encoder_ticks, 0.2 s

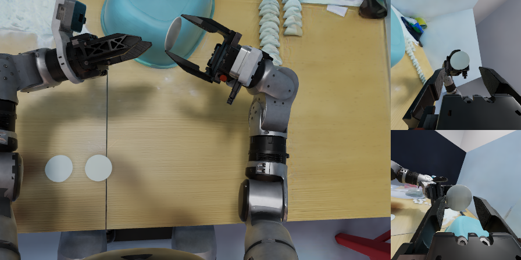R joints -38 -16 -10 29 22 -21 75, 343 -60 211, 34 91 26, 86 -41 31, 50. L joints -56 23 -5 48 -68 69 -60, 340 -2 202, 19 -94 29, -27 24 93, 65. Camera 147 -3 703, 13 -15 -98, -3 -99 15
1620,1865,1935,2382,2300,1805,2897,50,1412,2310,1994,2589,1269,2836,1365,65

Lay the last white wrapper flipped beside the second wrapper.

1583,1878,1944,2423,2306,1779,2916,49,1393,2299,1998,2608,1263,2839,1357,66
